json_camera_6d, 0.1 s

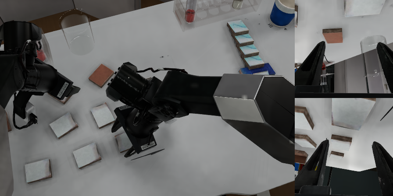R -57 97 722, -47 51 72, 48 83 -28, 59. L -199 -43 764, 25 -1 97, -81 -55 20, 73. Camera 741, 0 -44 -90
{"right": {"position": [-0.057, 0.097, 0.722], "rotation": [0.739, -0.214, 0.639, 0.482, 0.831, -0.279], "gripper": 0.059}, "left": {"position": [-0.199, -0.043, 0.764], "rotation": [-0.531, 0.834, 0.151, -0.809, -0.552, 0.203], "gripper": 0.073}}

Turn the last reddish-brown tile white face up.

{"right": {"position": [-0.018, 0.087, 0.719], "rotation": [0.748, -0.263, 0.610, 0.475, 0.853, -0.215], "gripper": 0.060}, "left": {"position": [-0.176, -0.051, 0.766], "rotation": [-0.581, 0.798, 0.162, -0.772, -0.603, 0.202], "gripper": 0.073}}
